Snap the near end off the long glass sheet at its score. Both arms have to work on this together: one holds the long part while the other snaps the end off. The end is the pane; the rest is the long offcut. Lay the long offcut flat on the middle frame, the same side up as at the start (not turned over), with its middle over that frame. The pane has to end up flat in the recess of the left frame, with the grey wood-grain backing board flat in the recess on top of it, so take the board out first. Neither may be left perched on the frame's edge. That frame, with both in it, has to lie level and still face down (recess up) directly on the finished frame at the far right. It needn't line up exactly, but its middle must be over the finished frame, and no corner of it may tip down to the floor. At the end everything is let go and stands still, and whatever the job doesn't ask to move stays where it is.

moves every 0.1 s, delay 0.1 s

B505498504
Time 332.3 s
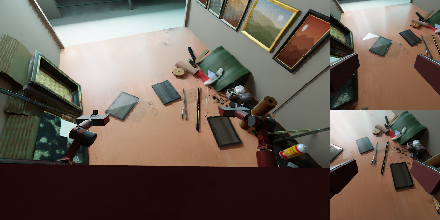C556 R604688387500567575600499501092e608651254 L391697376500564577600498501092e386654242 E500556

L499499502 B509497508
L499499502 B514495510
B517494513
B518494514
B519494514
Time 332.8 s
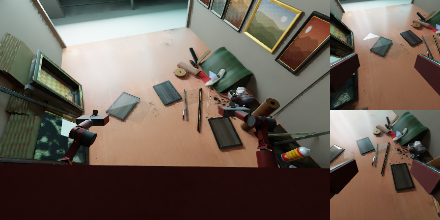C556 R606690386499567575600499502092e612653253 L394699373499564577600498502092e390656239 E500556

B519494514
B519494515
B519493515
B518493515
B518493515
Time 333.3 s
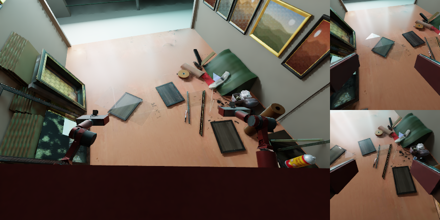C556 R608689386499567575600499502092e613652253 L396698373500564577600498502092e391655239 E500556

B518494515
B518494515
B518494514
B518493514
B518493514
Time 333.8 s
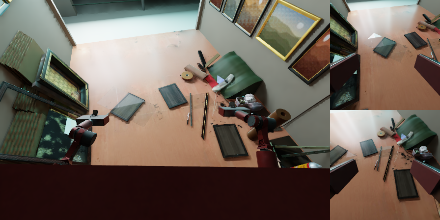C555 R610688386499567575600499501092e615651253 L398697374500564577600498502092e393653239 E500556

B519493515
B519494515
B519494515
B518494515
B518493515
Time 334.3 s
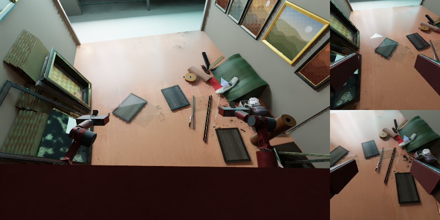C555 R602692386499567575600499501092e607655254 L390701375500564577600498502092e385657240 E500556

B518493515
B518493515
B518493515
B518494514
B518494515
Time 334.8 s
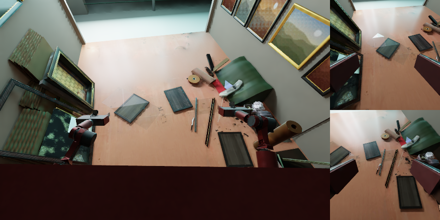C556 R605687387499567575600499502092e610650254 L392696374500564577600498502092e388653239 E500556

B518494515
B518493515
B518493515
B518493515
B519493514
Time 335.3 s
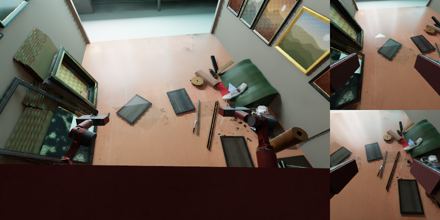C556 R608686387499567575600499501092e613649254 L395695375500564577600498502092e391652240 E500556

B519493514
B519493515
B518494515
B518494515
B518494515
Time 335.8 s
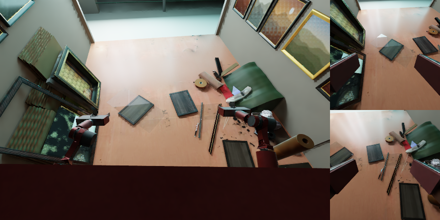C556 R606685388499567575600499502092e611648255 L393694375499564577600498502092e390650240 E500556

B518493515
B518493515
B518493514
B518493514
B518493515
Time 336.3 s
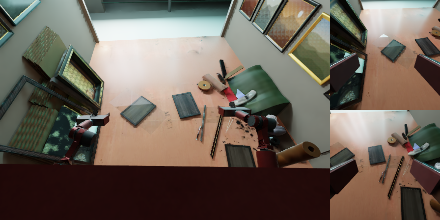C555 R607689388500567575600499501092e612652255 L395698377500564577600498502092e390655242 E500556

B518493515
B518494515
B518494515
B518494515
B518494515
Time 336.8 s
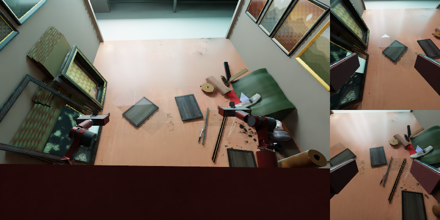C556 R607690384500567575600499501092e611653251 L394699373500564577600498501092e389655239 E500556

B518493514
B518493514
B518494514
B518494515
B518494515
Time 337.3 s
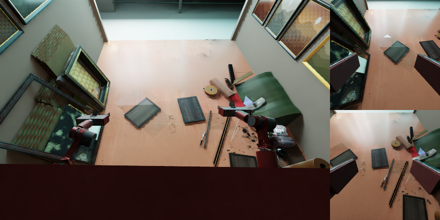C556 R607691385499567575600499502092e614654252 L395700371499564577600498503092e392656236 E500556

B518494515
B518494515
B518494515
B519494515
B519494515
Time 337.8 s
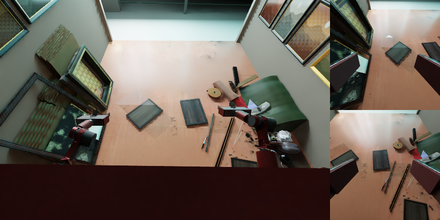C556 R607690384499567575600499501092e612653252 L395699373500564577600498502092e390656238 E500556

B519495515
B519495515
B519495514
B519495514
B519495515
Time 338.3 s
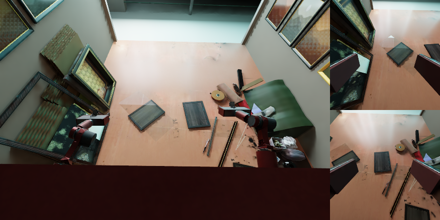C556 R607689385500567575600499501092e611652252 L394698374500564577600498502092e389655239 E500556

B519496515
B518496515
B518496515
B518496514
B519495515
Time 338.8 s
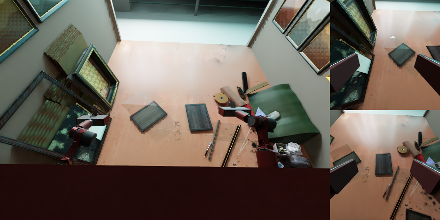C555 R606687385500567575600499501092e610650253 L393696374500564577600498502092e389652239 E500556

B519495515
B519495515
B519495515
B519496515
B519496515
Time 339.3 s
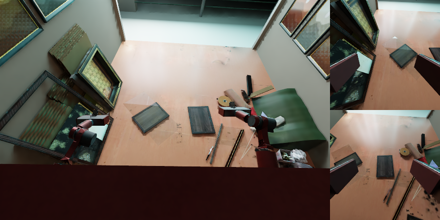C556 R606690386500567575600499501092e611653253 L394699375500564577600498502092e389656240 E500556

B519496514
B519495514
B519495515
B519495515
B519495515
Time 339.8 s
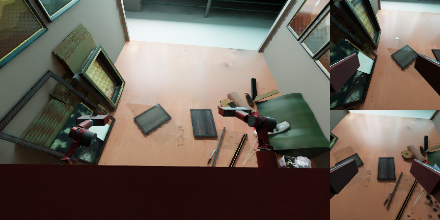C556 R606689387500567575600499501092e610652254 L393698376500564577600498501092e388654241 E500556

B519495515
B519495515
B519495514
B519496514
B519496515
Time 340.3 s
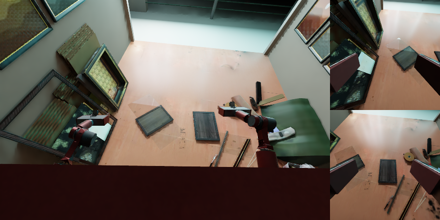C556 R608690385500567575600499501092e612653252 L395699374500564577600498501092e390655240 E500556

B518496515
B518495515
B518495515
B519495515
B519495514
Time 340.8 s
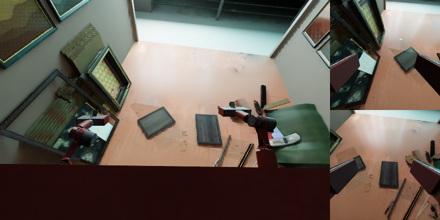C556 R606688387499567575600499501092e611651255 L393697375500564577600498502092e389653241 E500556

B519495514
B519495514
B519495515
B519495515
B519495515
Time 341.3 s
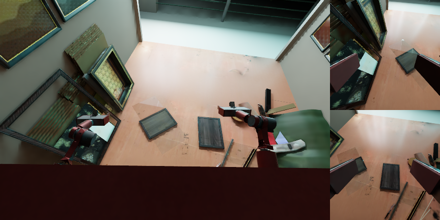C556 R607689385499567575600499501092e612652252 L395698373500564577600498502092e390655238 E500556

B519495515
B519495515
B519495515
B519495515
B519495515
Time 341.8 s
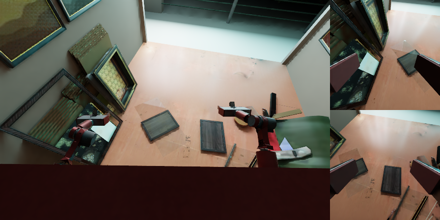C556 R607689387499567575600499502092e613652254 L394698373499564577600498503092e391654238 E500556

B519495515
B519495514
B519496514
B519496515
B519495515
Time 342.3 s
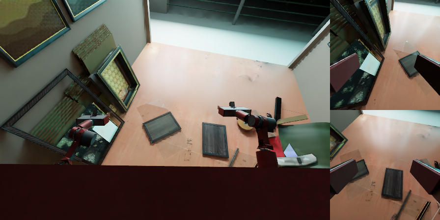C556 R608688389500567575600499500092e612651256 L396697379501564577600498501092e390654244 E500556

B519495515
B519495515
B519495515
B519495514
B519495514
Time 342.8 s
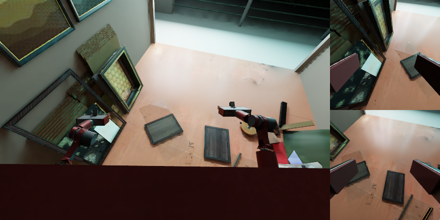C556 R605690384500567575600499501092e610653251 L393699373500564577600498501092e388655239 E500556

B519495515
B519495515
B519495515
B519495515
B519495514
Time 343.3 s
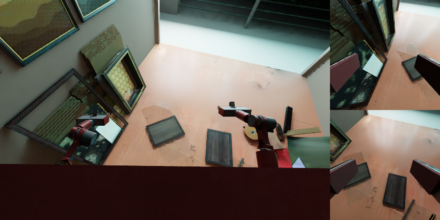C556 R607689383500567575600499501092e611652250 L394698372500564577600498502092e389655237 E500556

B519495514
B514496511
B509498507
hold
hold
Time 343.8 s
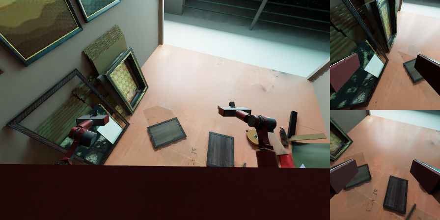C556 R609689386500567575600499501092e613652253 L396698374500564577600498502092e391655240 E500556

hold
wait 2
L500503500e500500501
L499509502498500500500e500500504
L497516503497501500500e500500508
L494522504496501499500e500499511
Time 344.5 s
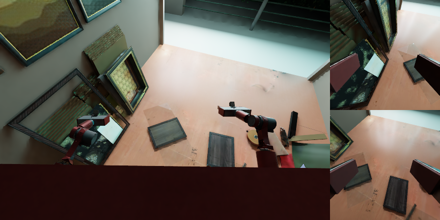C556 R609689386500567575600499501092e613652253 L396701375500566575600498501092e391655241 E500556

L492529504494501498500e500499514
L491534505493501498500e500498518
L490538505493500497500e501498521
L489540504493500496500e501497523
L489541503492500494500e500496525
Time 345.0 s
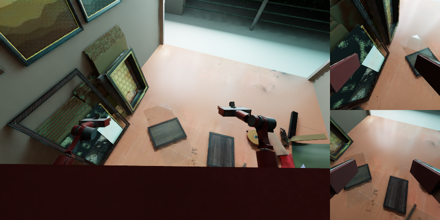C556 R609689386500567575600499501092e613652253 L392718376504574567600496499092e391654249 E500556

L489542501492499493500e500494528
L491541500492497492500e500493528
L494539498493496491500e500492530
L497537497494495490500e501491530
L501534496494494488500e501489532
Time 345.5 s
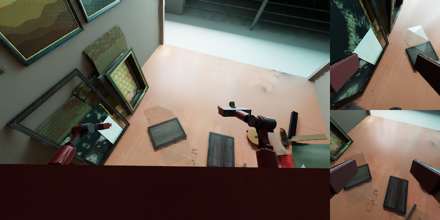C556 R609689386500567575600499501092e613652253 L386743375514583554598481505092e391650265 E500556

L506530495494493487500e501487532
L511526495495492487500e501486531
L516521495496492487500e501486530
L521517494496491487500e502485529
L526512495496490487500e502484528
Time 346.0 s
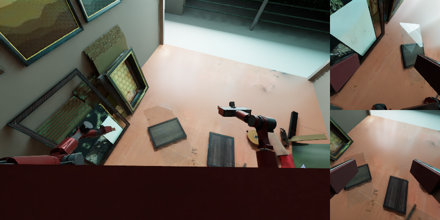C556 R609689386500567575600499501092e613652253 L392759370527583548589460520092e392643281 E500556

L531508495497489487500e502484527
L534504495497490488500e502483525
L538500495496491488500e500484523
L538497495496491489500e499483522
L539495494496491490500e501484520
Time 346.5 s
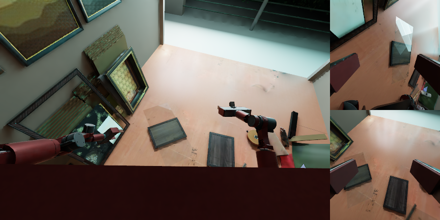C556 R609689386500567575600499501092e613652253 L412762366537580548573443538092e393634295 E500556

L539492495496493491500e502485518
L536491495496494492500e502486516
L532490495496495493500e502488514
L529490495496496494500e501489511
L523492497497497495500e501492508
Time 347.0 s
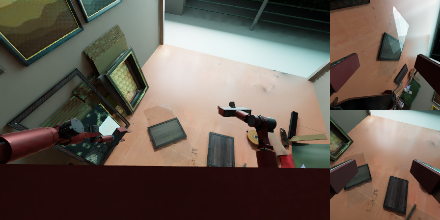C556 R609689386500567575600499501092e613652253 L431758362544577546558436551092e394627304 E500556

L517494498498498497500e501495505
L510496499e500496504
L503498500e500499501
hold
hold
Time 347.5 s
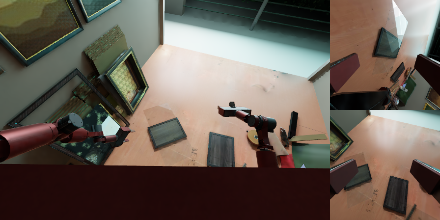C556 R609689386500567575600499501092e613652253 L438756361546577545555436554092e394624306 E500556

hold
hold
R496505501499499502492 L500497499500499499500
R491509503499499505492 L500494498501499498500
R490510503499499506500 L499493498501499498500
R490510503498499505500 L499493498501499498500
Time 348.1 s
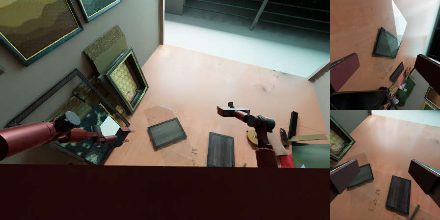C556 R606692386496567574600504502086e613652254 L438754360546576546553435554092e392623307 E500556

R491509503498499505500 L500493499
R491509503499498506500 L500494498501499498500
R494506502500499503500 L499496499
R494505502499500503491 L498496499501499499500
R491508503498499505491 L499493499
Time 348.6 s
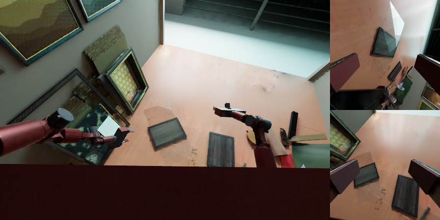C556 R602696387488568572599513504086e613652256 L438751359548574548551432553092e387621307 E500556

R491510503499498506500 L498492500501499499500
R491510503499499506500 L498492500502499498500
R491510503498499505500 L498493500
R490509503499498505500 L498493500501500499500
R494505502499499504500 L499495500
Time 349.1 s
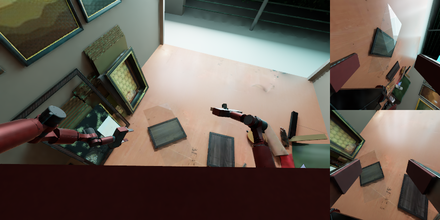C556 R597701389480569570597522506078e613651259 L437747359549571550549430552092e382620307 E500556

R494506502499500504491 L499496499501499499500
R491508503499499505491 L500493499
R490509503499499505500 L498492500501499498500
R491509503499499505500 L498492500
R490510503498498506500 L498492499501500499500
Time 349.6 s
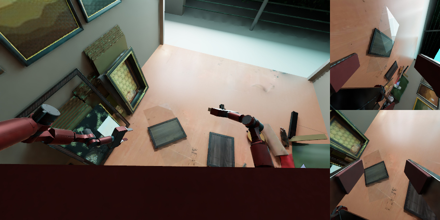C556 R592706390472568568595531508071e612650262 L437743358550569552547428550092e377618307 E500556

R490510504498499506500 L498492500502499499500
R494505502499500503500 L499496500
R494505502499499503491 L499497501500499499500
R492508503499499505491 L499496503501500498500
R491509503499499506500 L498496504
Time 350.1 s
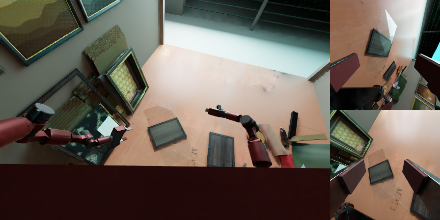C556 R588710392465567565591539509064e611649266 L436740359551567554545425549092e373617306 E500556

R490510503499499506500 L498495504502500499500
R490509504498499506500 L499495504
R489509503498498505500 L499496503501499499500
R494505502499499503500 L500497501
R494505502499500504491 L499497502501500499500
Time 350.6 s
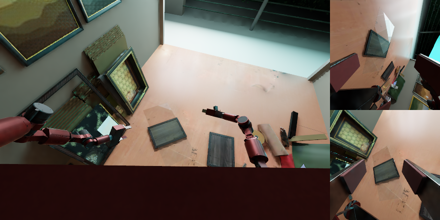C556 R583715393457565563587548510063e610647271 L435738360552564556543423548092e372616306 E500556

R491508503499499505491 L498496503501500499500
R490509503499499506500 L498495503501499499500
R490509504499499506500 L498494504502499498500
R490509504498499505500 L498494504
R490508503498499506500 L498495503501500499500
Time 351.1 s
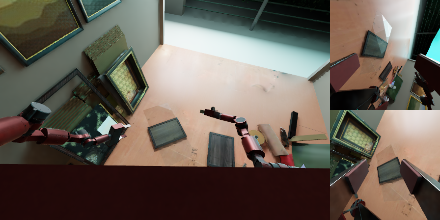C556 R579719394450562561582555511056e608645276 L435735362553562558541421546092e371616306 E500556

R494505502499499504500 L499497502
R494505503499499503491 L500499502501499499500
R491508503499499505491 L499500503
R490508503498499506500 L498500503502500499500
R490508504498499506500 L498500503
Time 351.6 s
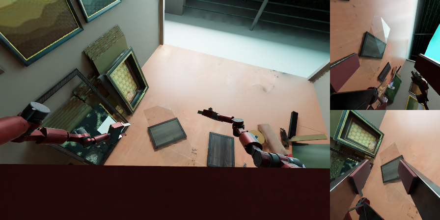C556 R574724396443558558577563511048e607640286 L434733364554559560539419545092e370616306 E500556

R490508505499499506500 L499501503501499499500
R490507505498500506500 L499501503501499498500
R496506503499500503500 L498502502
R495506502500499503491 L498507503
R493507503499499504491 L499512503501500499500
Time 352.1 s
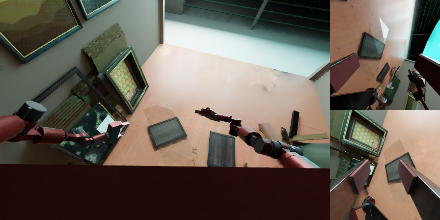C556 R565724394437554555570570511045e604634293 L430731362555557561537418544092e364615303 E500556

R493509503499499504500 L498515503502500499500
R492509503499499505500 L499515502502499499500
R492509503499499505500 L499515502
R493509503499499504500 L498515503501500499500
R492509502499499504500 L498515502
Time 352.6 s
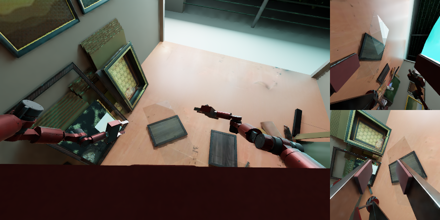C556 R563719397432550553564576511041e607632297 L432729365555555562536416542092e365615305 E500556

R494507502499499503500 L499512501501500499500
R495508502499499504491 L499512502
R494505505499499505491 L499513502501499499500
R493508504499499504500 L498515503
R492510503499499504500 L498516503501500499500
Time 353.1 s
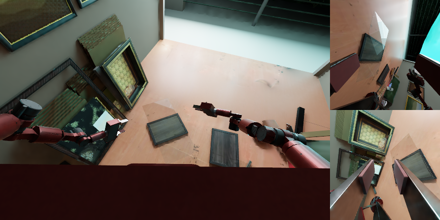C556 R561711398427545552557581510033e609624303 L433724366557553564534415540092e365612305 E500556

R492509503499499505500 L499515503
R493509502499499505500 L498515502501499499500
R492509502499498504500 L498515503
R493508502499499503500 L499513502501500499500
R494508503499499504491e500521499 L499513502
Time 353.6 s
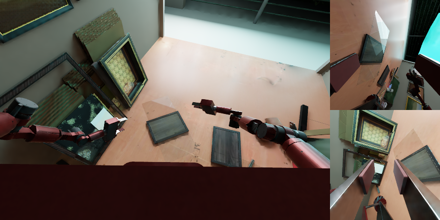C556 R555701397423540550551586509033e605619302 L429718365557550565532414539092e360607303 E500556

R493508503499499504491e500523499 L498514502501499499500
R492509502500499504500 L498515503502499499500
R493509502499499505500 L498516503
R493510502498499505500 L498515502501500499500
R492509503499498504500 L498515502
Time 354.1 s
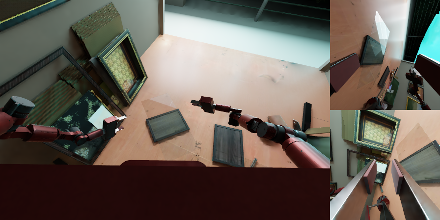C556 R550698401419536547544589509025e605621307 L427717369557548567530412537092e358608306 E500556

R492509503499498504500 L498515502501499499500
R494508503499499504500e498522500 L498513503
R494508502500499504491e497523499 L499514503501500499500
R492509502499499504491 L498514503502500499500
R492510502498499504500 L498515502
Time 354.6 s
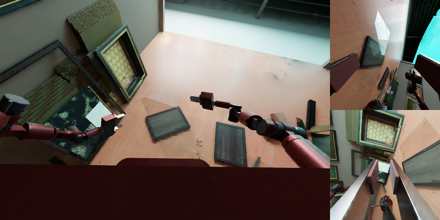C555 R550688405415529544536593508019e608618311 L430710372557546568528411536092e359605307 E500556

R492509503499499504500 L498516502501499499500
R492509503499499505500 L498515502
R492509502499499505500e498525501 L498515502501500499500
R493509503499499504500e497525501 L498515503
R494508502500499503500 L498513502501500499500
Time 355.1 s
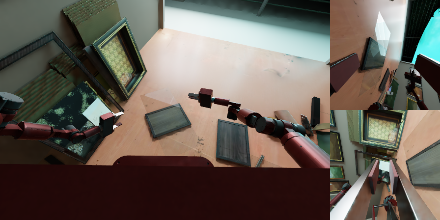C556 R544684400412523542528596506018e604620306 L427709368558543569527410534092e354606303 E500556

R493508502500499504492 L498512502502499499500
R492509502499499505492 L498514502
R492510503499498505500 L498516502501500499500
R492510503499498505500 L498515503501500498500
R492509503499498505500 L498514502
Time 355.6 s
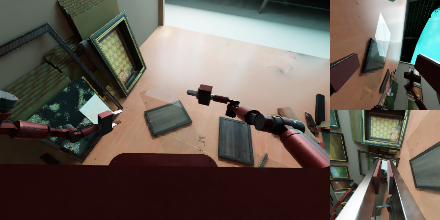C557 R540676403410517540520598505010e602618310 L426705371558540571524408532092e352604304 E500556

R492509502499498504500 L498514502501499499500
R494508503499498504500 L498513503
R495508503499499504500 L498512502501500500500
R496505501e498516498 L499506501
R496505501500500502491e498515498 L498505501501500499500
